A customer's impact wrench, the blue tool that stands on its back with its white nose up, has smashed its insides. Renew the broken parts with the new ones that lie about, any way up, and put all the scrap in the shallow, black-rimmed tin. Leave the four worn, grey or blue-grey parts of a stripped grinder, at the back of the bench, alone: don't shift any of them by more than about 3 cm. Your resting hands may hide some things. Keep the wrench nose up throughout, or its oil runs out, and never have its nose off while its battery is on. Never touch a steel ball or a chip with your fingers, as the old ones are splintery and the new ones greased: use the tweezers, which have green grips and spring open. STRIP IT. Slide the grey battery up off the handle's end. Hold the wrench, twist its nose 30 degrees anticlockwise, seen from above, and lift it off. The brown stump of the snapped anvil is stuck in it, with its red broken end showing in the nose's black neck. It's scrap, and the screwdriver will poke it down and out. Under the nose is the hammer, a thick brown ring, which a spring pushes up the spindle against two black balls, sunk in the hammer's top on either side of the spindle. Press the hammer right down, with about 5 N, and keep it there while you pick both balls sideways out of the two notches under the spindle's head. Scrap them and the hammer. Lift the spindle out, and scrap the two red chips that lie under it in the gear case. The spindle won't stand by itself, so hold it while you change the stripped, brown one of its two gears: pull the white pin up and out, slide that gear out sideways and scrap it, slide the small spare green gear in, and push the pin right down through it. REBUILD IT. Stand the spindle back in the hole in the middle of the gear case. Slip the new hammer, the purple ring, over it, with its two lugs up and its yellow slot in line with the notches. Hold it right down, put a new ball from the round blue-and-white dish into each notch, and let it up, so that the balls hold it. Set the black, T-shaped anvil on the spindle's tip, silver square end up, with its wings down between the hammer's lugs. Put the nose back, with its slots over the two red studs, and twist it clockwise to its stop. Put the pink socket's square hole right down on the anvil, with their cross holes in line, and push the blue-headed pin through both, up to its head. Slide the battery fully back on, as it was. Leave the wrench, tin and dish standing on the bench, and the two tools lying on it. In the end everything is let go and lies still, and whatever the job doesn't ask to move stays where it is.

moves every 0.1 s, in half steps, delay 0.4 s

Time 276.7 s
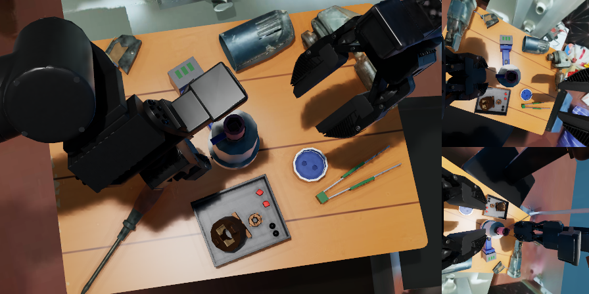C579 R527695297440571464447499585043e609638247 L491713288524596515556499417000e406636260

L506502506496504510500
L502500506
Le500488504
Le500488504
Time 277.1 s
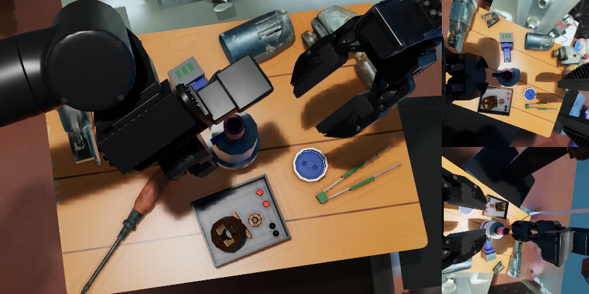C579 R527695297440571464447499585043e609638247 L492714288516598510554500416000e413634266

hold
hold
hold
hold
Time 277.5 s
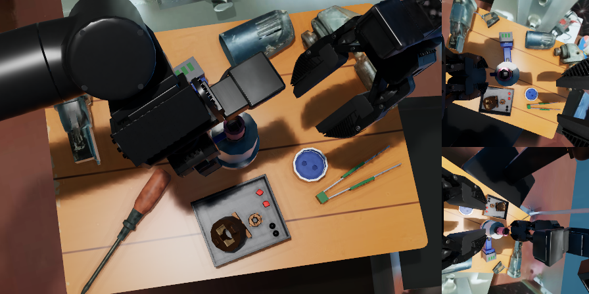C579 R527695297440571464447499585043e609638247 L493714289512599508553500415000e417632269

L504498504
L510498506
L512498507
L510500506
L508500504
L506500504e506480508
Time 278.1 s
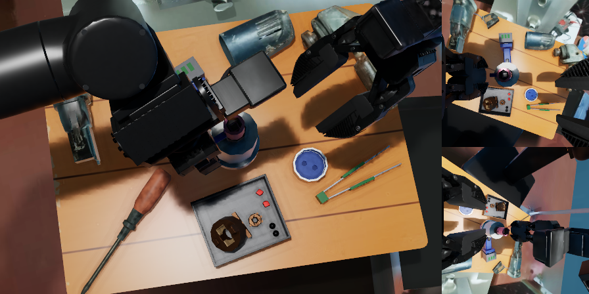C579 R527695297440571464447499585043e609638247 L493714289512599508553501415000e418631269

L504500504e504478508
L502498506
hold
hold
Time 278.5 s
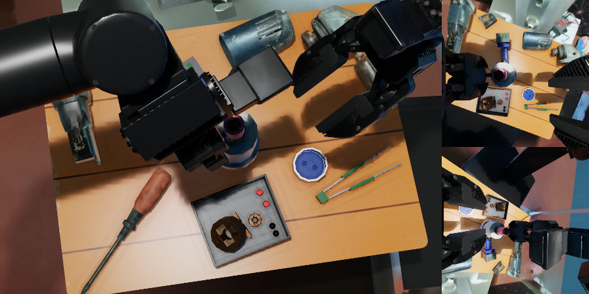C579 R527695297440571464447499585043e609638247 L495714290512599508553500415000e420631270

L498500500
L496500498
L492500496
L490500494
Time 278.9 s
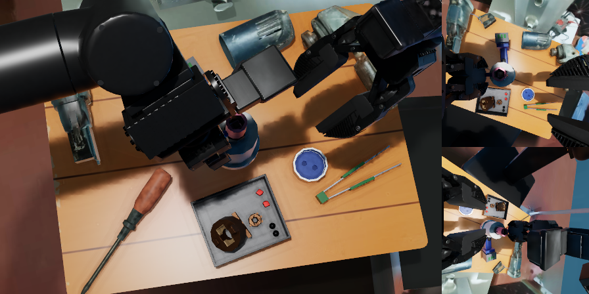C579 R527695297440571464447499585043e609638247 L496714291512599508552501415000e421628271

L488502493
L490502490e488488499
L490502490e488488499
L486500495
L492500496
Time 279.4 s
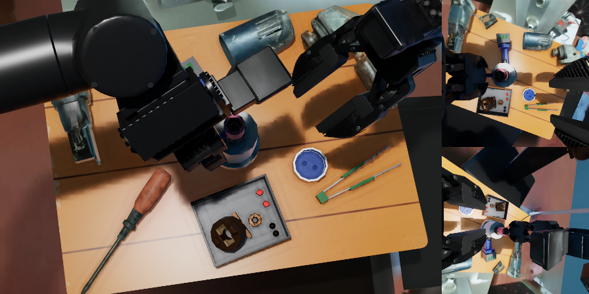C579 R527695297440571464447499585043e609638247 L494713290512599508553501415000e419628270

L498502498
hold
hold
hold
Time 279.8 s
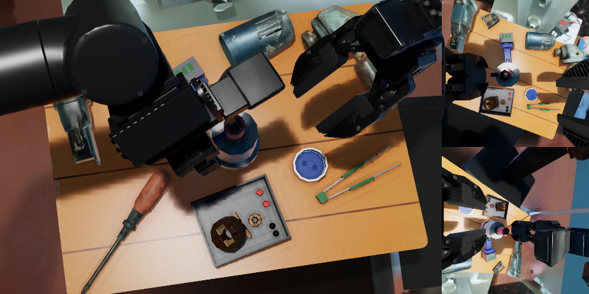C579 R527695297440571464447499585043e609638247 L492714289512599508553501415000e417627270

hold
L479492485498500500514
L457484474498500500506
L445474470500500500527
L453470474502500500523
L461472478500500500519
L477482489500500500508
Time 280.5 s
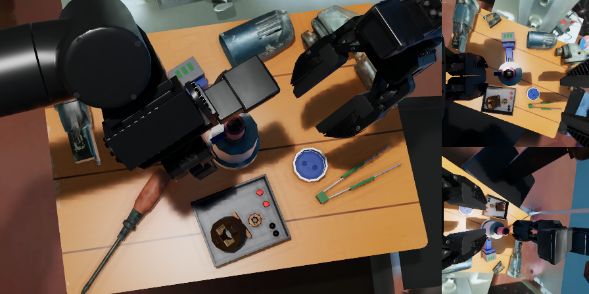C579 R527695297440571464447499585043e609638247 L490713287512599507553500415003e414626268

L482486493502500500529
L481484489502500500528
L479484489500500500521
L484486493500500500509
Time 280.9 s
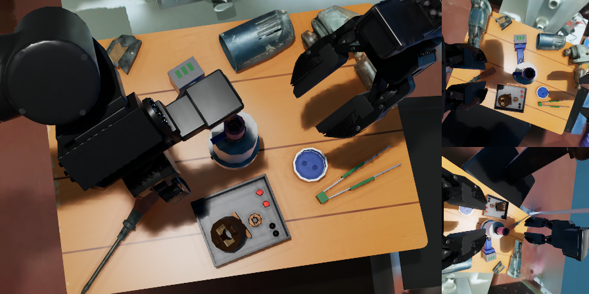C579 R527695297440571464447499585043e609638247 L481709281511599507553500415026e405624264

L488490495
L490490496
L490490496
L490490496
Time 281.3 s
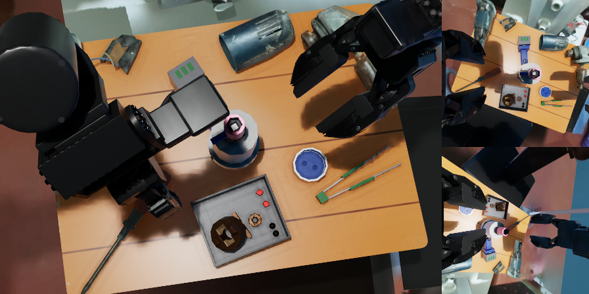C579 R527695297440571464447499585043e609638247 L478706279511599507553500415052e402622261

L490492496
L492494498e490484494
L496496500e494486496
L496498502
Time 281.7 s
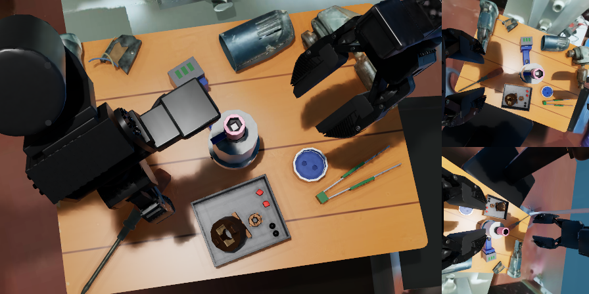C579 R527695297440571464447499585043e609638247 L475705278511599507553500415054e400621260

hold
hold
hold
hold
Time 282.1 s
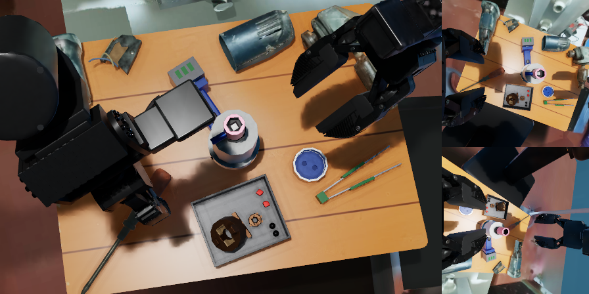C579 R527695297440571464447499585043e609638247 L474704277512599507553500415054e399619259

hold
hold
hold
hold
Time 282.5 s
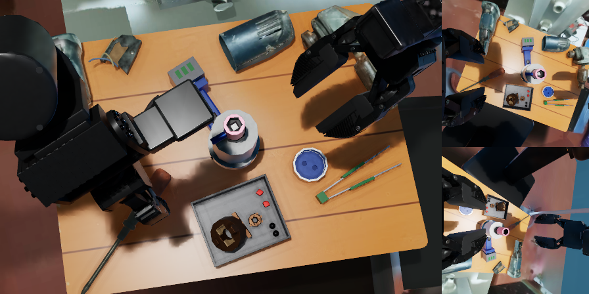C579 R527695297440571464447499585043e609638247 L474704277511599507553500415054e399619259

hold
hold
hold
hold
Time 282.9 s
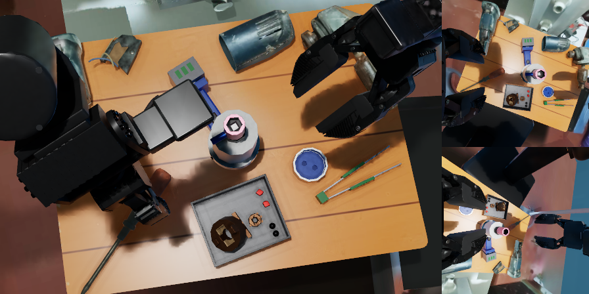C579 R527695297440571464447499585043e609638247 L474704278511599507553500415054e398619259

done
